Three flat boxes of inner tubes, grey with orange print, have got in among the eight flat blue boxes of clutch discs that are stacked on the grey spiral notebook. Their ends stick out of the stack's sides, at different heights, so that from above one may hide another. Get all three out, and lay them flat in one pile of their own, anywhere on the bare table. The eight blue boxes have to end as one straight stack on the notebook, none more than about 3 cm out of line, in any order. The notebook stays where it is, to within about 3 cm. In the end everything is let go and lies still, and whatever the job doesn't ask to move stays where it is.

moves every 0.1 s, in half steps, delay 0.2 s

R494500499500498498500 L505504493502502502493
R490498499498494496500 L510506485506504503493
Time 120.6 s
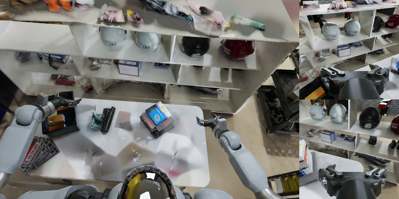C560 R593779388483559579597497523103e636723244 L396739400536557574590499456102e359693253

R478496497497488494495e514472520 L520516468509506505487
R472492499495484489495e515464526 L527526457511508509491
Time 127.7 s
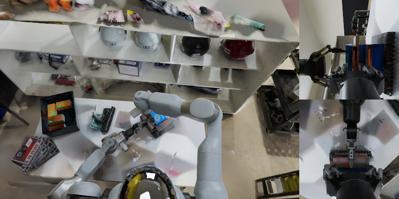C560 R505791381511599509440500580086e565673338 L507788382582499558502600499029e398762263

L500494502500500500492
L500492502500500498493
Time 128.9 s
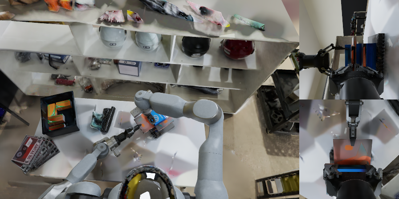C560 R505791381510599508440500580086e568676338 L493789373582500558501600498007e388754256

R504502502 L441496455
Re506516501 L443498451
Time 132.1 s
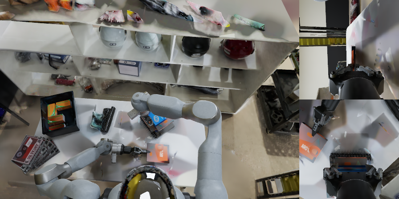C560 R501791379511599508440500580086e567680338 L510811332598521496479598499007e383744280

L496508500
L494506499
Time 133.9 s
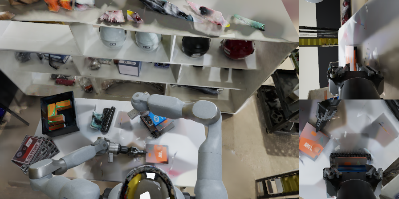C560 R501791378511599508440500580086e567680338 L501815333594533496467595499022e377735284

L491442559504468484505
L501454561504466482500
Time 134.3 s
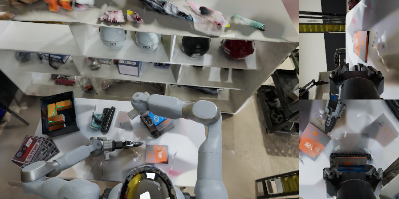C560 R501791378511599508440500580086e567680338 L496804347596523517477597498029e374731280

L495500538501478490500
L494498552502472486500
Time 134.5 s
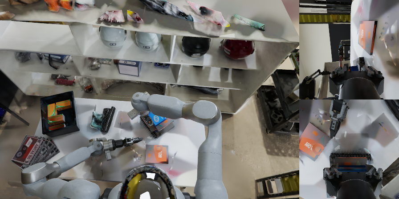C560 R501791378511599508440500580086e567680338 L496801352595517527483598497030e374732279

L498504534499480490500
L495506528499484492500
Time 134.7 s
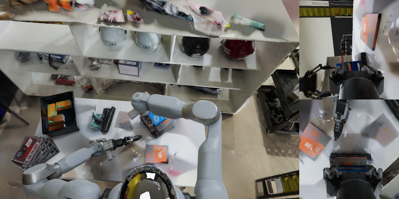C560 R501791378511599508440500580086e567680338 L495800358593513535487599497030e375734278

L494502534501482492500
L496504530501484492500
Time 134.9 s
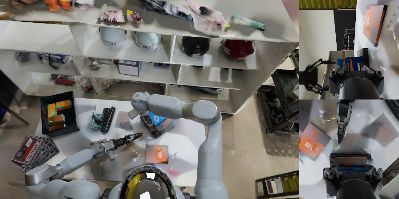C560 R501791378511599508440500580086e567680338 L495800362591509541491600497030e376737278

L497504522501488494500
L496506516500490496500
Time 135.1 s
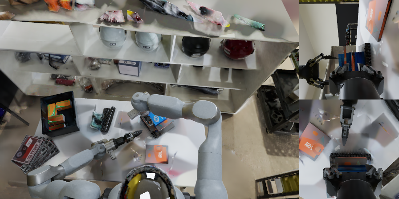C560 R501791378511599508440500580086e567680338 L495799366588506547495600498030e377739277

L497506512498492496500
L497508510498492498500
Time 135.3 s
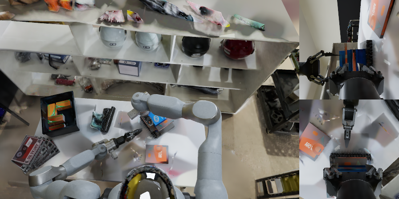C560 R501791378511599508440500580086e567680338 L495798368586503550497600499030e379740277

L497506512500492498500
L499506508498492496500
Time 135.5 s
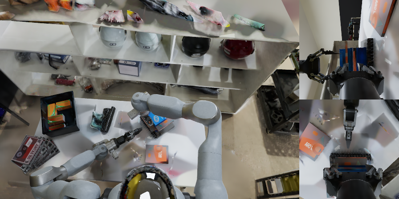C560 R501791378511599508440500580086e567680338 L494798370585502553499600499030e379741277

L499506508498492496500
L497508506
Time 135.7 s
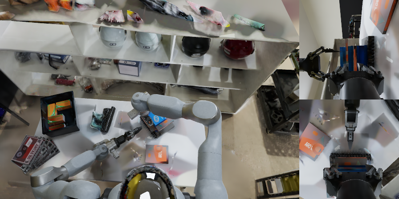C560 R501791378511599508440500580086e567680338 L494798372583501555500600499030e380742277

L498508500
L498508498
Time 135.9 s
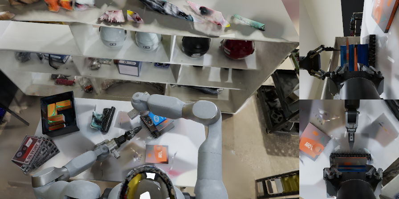C560 R501791378511599508440500580086e567680338 L494798373582499557501600499030e381743276

L498506496
L498506496
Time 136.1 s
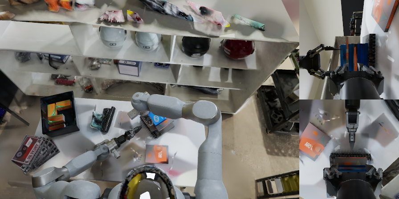C560 R501791378511599508440500580086e567680338 L494798373582499557501600499030e381743276

L500506496
L500508496
L500506496
L500506496
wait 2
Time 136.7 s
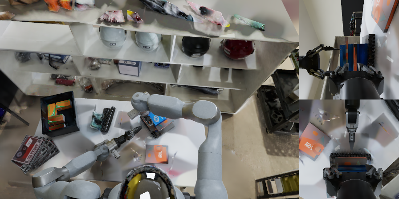C560 R501791378511599508440500580086e567680338 L494798373582500557501600499030e381744276

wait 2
R503514504 L511504509
R507526507 L522508517
R513544510 L541504531
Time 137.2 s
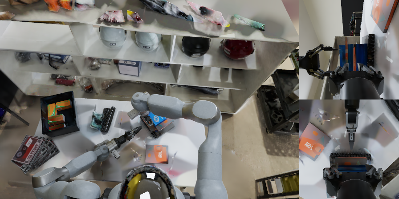C560 R501791379511599508440500580086e567680338 L494799373582500558501600498030e381744276

R517554512 L549500544
R515546510 L545494542
